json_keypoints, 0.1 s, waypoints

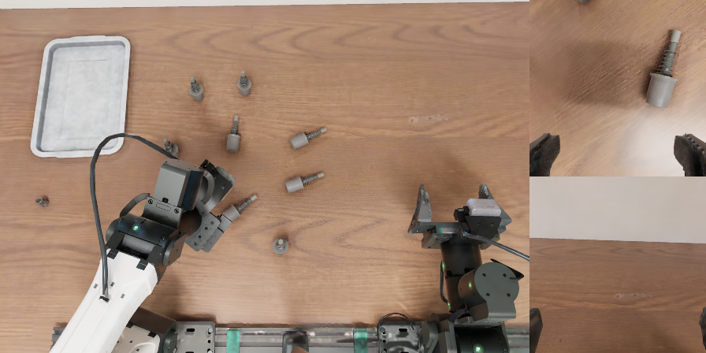R 239 -257 176, 99 -4 -10, -3 -100 5, 96. L 231 174 114, 43 -12 -90, -60 -78 -18, 68. Camera 28 39 888, 32 2 -95, 0 -100 -2
{"right": {"points": [119.9, -252.8, 188.1, 241.1, -199.1, 173.1, 237.4, -315.3, 178.7]}, "left": {"points": [180.3, 188.2, 221.6, 205.0, 139.8, 105.9, 257.7, 208.3, 121.9]}}

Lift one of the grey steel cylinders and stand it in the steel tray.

{"left": {"points": [216.1, 156.0, 227.8, 213.9, 124.0, 105.5, 271.0, 178.6, 116.2]}}
